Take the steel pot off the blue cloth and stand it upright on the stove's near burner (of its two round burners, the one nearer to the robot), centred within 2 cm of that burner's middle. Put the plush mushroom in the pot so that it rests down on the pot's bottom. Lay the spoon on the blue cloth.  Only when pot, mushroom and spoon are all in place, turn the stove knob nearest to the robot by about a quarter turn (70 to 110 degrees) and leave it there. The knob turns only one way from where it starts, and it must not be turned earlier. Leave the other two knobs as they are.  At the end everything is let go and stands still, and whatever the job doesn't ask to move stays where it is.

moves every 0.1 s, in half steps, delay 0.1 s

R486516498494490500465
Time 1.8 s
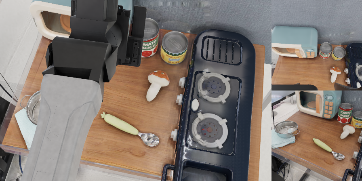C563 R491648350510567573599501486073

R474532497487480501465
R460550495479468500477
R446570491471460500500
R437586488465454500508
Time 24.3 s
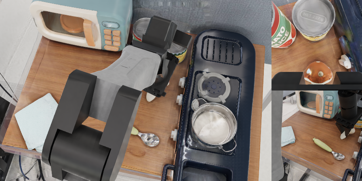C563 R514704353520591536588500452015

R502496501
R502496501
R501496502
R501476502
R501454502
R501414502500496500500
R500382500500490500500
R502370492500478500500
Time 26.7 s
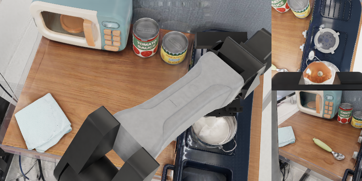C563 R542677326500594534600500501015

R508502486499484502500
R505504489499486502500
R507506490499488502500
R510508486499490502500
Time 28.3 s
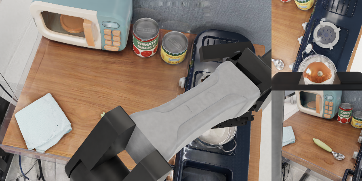C563 R545679322495594534599501512015

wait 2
R502516501
R504528501
R503528503501500498500
R507530504
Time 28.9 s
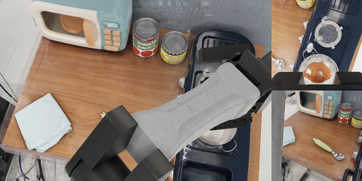C563 R544681321494594533599503512015

R510526507504500495500
R514524510504500493500
R514520510504500493500
R512518508504500495500
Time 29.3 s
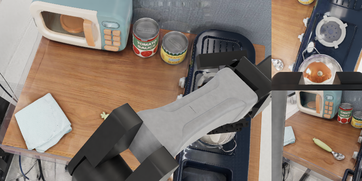C563 R544686321493594532599503512015

R509518507
R507520506
R505522504
R507516504
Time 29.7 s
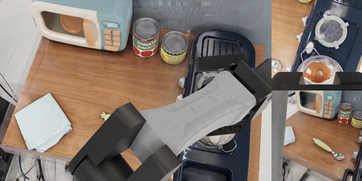C563 R544688321493594533599503512015

R509510505
R509504507
R509502505
R507502504
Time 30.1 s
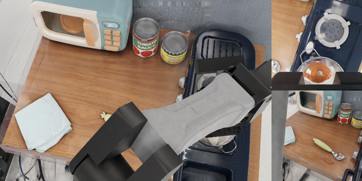C563 R544690321494594533599503512015

R507502504
R505500504
hold
hold
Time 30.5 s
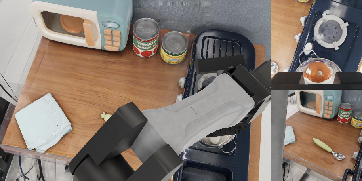C563 R545690321495594534599501512015

hold
hold
R499500498498500501516
R499500498498500501516
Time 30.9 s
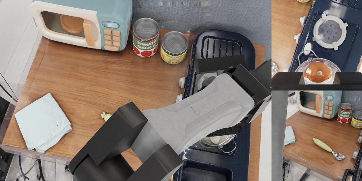C563 R545690321495594534599501512019

R499500498498500501508
hold
hold
hold
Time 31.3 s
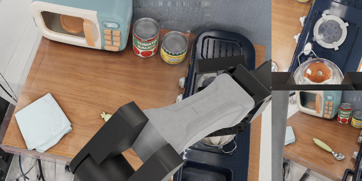C563 R545690321495594534599501512031

hold
R502478501
R504458501
R503432503
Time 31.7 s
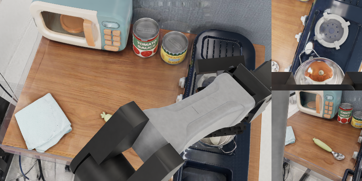C563 R544689321494594533599502512031

R502416501
R480416498500492500516
R457420498498484499516
R425444500498472501508
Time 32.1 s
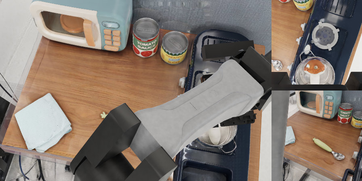C563 R546679322495594533599501513044

R405458506500462500500
R421472509502466499500
R417486508502464501500
R414494509502460501500
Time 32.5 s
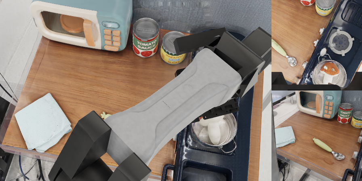C563 R535673324490595531596501528046

R427494508502466501500
R420490512504462501500
R418490512506460500500
R407500511506452500500
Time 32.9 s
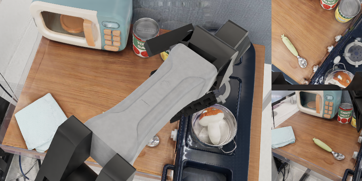C563 R525674325484595527590502544046

R402508514506448502500
R409522514506448502500
R415534515506450502500
R440526512508464500500
